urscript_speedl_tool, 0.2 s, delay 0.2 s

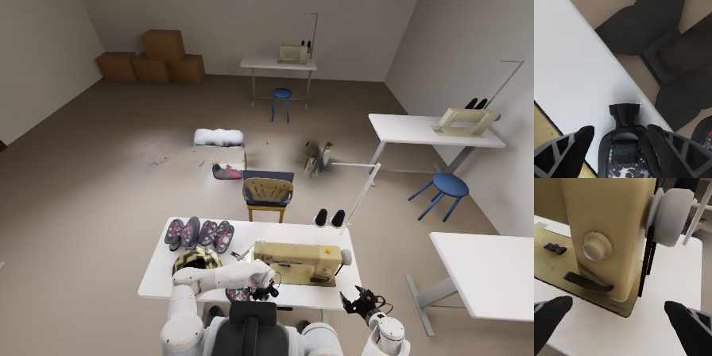R 406 1080 306, -25 58 77, 95 -2 32, 82. L 21 1209 336, 8 99 -7, -65 0 -76, 48. Camera 1256, 2 73 69, 100 -2 0

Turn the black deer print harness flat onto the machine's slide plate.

speedl(in_tool([0.000, 0.000, 0.000, 0.00, 0.00, 0.00]), a=5) # right
rq_move(0) # right
speedl(in_tool([0.019, 0.004, 0.088, -0.03, -0.02, 0.02]), a=5) # left
rq_move(112) # left
